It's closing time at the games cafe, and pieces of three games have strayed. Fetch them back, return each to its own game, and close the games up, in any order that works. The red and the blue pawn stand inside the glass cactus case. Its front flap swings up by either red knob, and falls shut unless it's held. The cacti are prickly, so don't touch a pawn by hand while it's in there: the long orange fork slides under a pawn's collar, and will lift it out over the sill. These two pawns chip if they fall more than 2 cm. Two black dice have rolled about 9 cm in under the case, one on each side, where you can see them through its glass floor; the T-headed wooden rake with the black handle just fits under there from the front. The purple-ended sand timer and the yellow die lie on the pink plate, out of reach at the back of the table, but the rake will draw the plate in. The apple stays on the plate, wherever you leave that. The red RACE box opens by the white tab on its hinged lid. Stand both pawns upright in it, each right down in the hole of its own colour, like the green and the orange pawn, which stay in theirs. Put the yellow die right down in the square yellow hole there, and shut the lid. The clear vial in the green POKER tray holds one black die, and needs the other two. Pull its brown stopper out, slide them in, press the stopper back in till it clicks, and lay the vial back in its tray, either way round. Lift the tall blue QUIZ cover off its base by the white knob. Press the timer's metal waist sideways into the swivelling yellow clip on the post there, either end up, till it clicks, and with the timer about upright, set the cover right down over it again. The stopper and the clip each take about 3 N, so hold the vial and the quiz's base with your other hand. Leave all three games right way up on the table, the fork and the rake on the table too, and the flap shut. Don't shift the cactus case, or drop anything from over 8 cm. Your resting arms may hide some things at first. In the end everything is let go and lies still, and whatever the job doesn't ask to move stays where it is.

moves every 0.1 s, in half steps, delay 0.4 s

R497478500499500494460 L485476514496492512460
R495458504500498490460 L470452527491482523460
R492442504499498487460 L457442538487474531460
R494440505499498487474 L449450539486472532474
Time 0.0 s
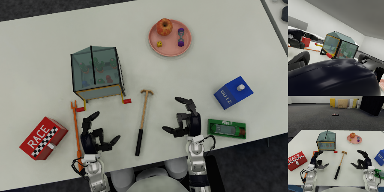C574 R523660281408477532538466586097e547668205 L467666271575487565434475571097e472668192

R491438506499498484486 L446458540485470534486
R491440506499498484494 L443458540485470534494
R489440504497500483500 L443460537485470534500
R491442506497500483500 L443464533485470534500
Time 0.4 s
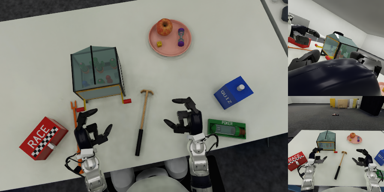C574 R522653281407482531536464586057e548668207 L462658277570498572431469566057e469668197

R487446508497498483500 L439470522485470534500
R483452510496498482500 L436474513485470534500
R480454510496500482500 L431484499485470534500
R481456513494500481500 L428488489485470534500
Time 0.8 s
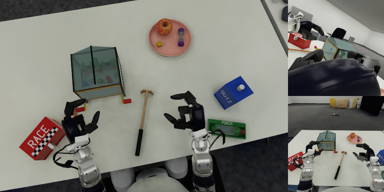C574 R520642282405490529531461587048e549668214 L453649284556517581429460558048e463666206

R463472523494500478500 L431492482487472531500
R446488532493500475500 L437492478490474527500
R441502536493500475500 L444492478492478524500
R452532534495500474500 L446496475492478524500
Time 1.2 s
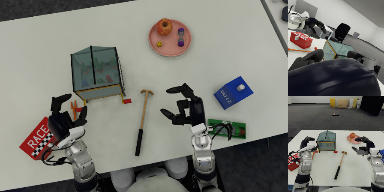C574 R516631284404500526524457587048e550665226 L443645286537534586429450550048e457662211

R460558530496500472500 L449498472493478527500
R465562527499500474500 L451498472494478525500
R477566521501500476500 L458498469495478526500
R487572518501500478500 L462504467494478525500
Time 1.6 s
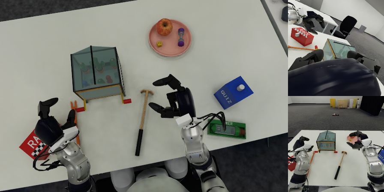C574 R506628288404514523515456589048e548659237 L434645282520544587432443545048e452660209

R492572514501498478500 L463506466494478525500
R489570514503498480500 L469508465494478528500
R489572514503498480500 L476512462494478528500
R491570513503498480500 L481514461494478528500
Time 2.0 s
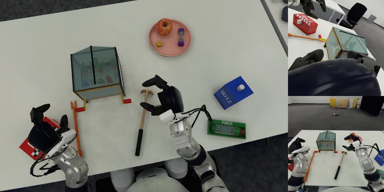C574 R500640291407530520506457590048e548659237 L428648278505551586435436542048e450660205

R489560514503500482500 L484522454493476532500
R485550517503500485500 L488532446494472535500
R483548517502502487500 L491538441492472538500
R479544515502500487500 L491538441490470540500
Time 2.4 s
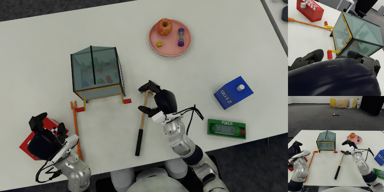C574 R497655292411541517498458591048e549661234 L424652272490555583440430539048e451662200

R488522513504500491500 L492538444490472537500
R498504513505502496500 L491532451491476533500
R502490511506502499500 L491526458493480530500
R503488510504502501500 L489522472494484525500
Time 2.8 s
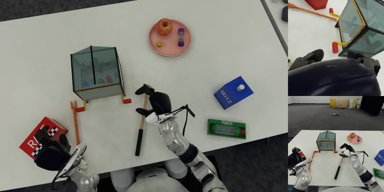C574 R494666293415550515492459591048e548661234 L424660262468556576448422536048e455664193

R503486510 L487522481496488519500
R503486510 L487518488495490516500
R503490510 L487516488496490512500
R502494507 L488514489494492511500
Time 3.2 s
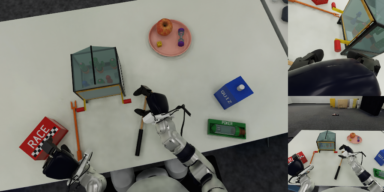C574 R492669293416553514490459591048e547661234 L424667254450554568456417534048e460666188

R502496504 L489512492497492510500
L489512492497494510500
L489512492498494509500
L489506492498494509500
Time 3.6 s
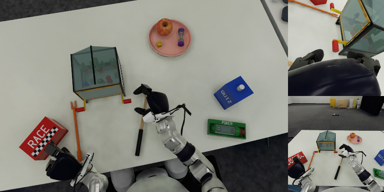C574 R493668294416552516491458590048e547661235 L423671253443552564461415534048e462666188

L492502494498496506500
L492498497
L494496498
L494496498
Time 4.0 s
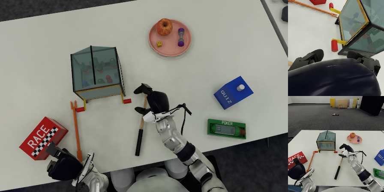C574 R493668294416552516491458590048e547661235 L422674252440550562463413534048e463667189

L494496495
L495496496
L497496498
hold
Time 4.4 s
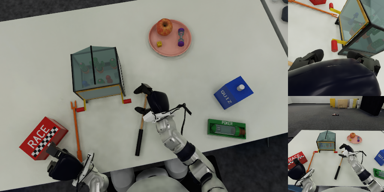C574 R493668294416552516491458590048e547661235 L422674251439550561464413534048e463667189

hold
hold
hold
hold
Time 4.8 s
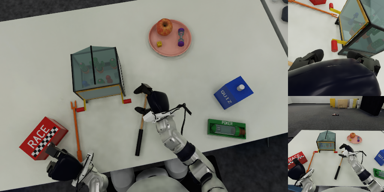C574 R493668294416552516491458590048e547661235 L421674251438549561464413534048e463667189

R490506500 L483498510
R480512503 L466498522501498498500
R475518504 L460492528499498494500
R475522504 L461490526496498492500
R473522503 L469472519494498491500
R473522503 L475454514493498490500
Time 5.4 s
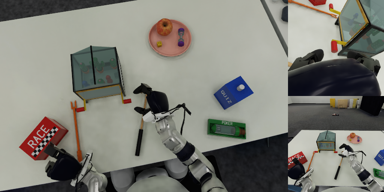C574 R492668295416552516491458590048e546661235 L419673252437548561466412534048e462666190

R473522503 L478444516493500490500
R473522503 L477442521493500490500
R483516500 L471450526491500488500
R491510498 L467454528491500488500
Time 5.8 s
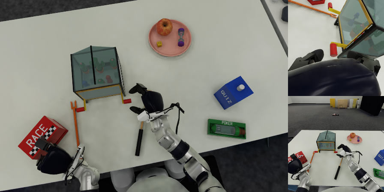C574 R487670295416551516492458590048e542660236 L413670256439553559462415537048e457665195

R497504498 L461460529491500488500
R497504498 L457468531489500487500
R495502496 L453476533488500486500
R495502496 L451482533489500484500
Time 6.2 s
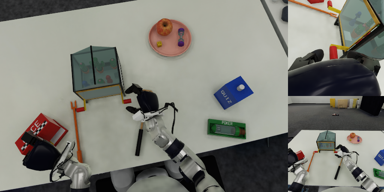C574 R484673296416552517492458590048e539659237 L408661260442561555456421542048e449661198

R497502498 L448490534489500484500
L446494532489498484500
L454500526491498488500
L463504520493498490500
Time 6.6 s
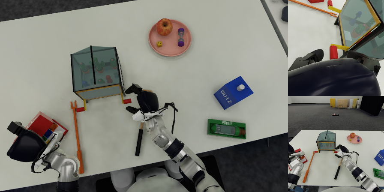C574 R484673296416552517492458590048e539659237 L401656265447568550451427547048e443655204

L468504516494500491500
L471500516496500492500
L471502516496500492500
L471502516498498493500
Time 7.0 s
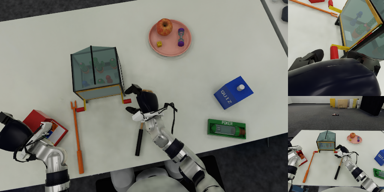C574 R484673296416552516491458590048e539659237 L393656271452575545446434552048e440650211

L473504517498498493500
L474504518498500493500
L486480512496506495500
L498456503497512500500
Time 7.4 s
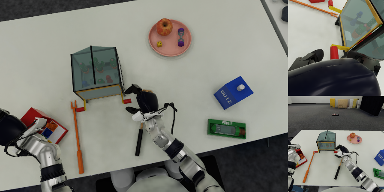C574 R484673296416552516491458590048e539659237 L389657274456579542443439555048e440646215

L508436503499516502500
L511428506499516502500
L516440502498518503500
L521454495496520505500
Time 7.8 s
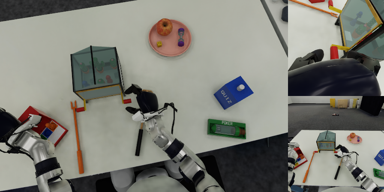C574 R484673296416552516491458590048e539659237 L384657275458582539442443558048e439642219

L526460492498522503500
L526458492499522502500
L535454486498530503500
L543452479495536504500
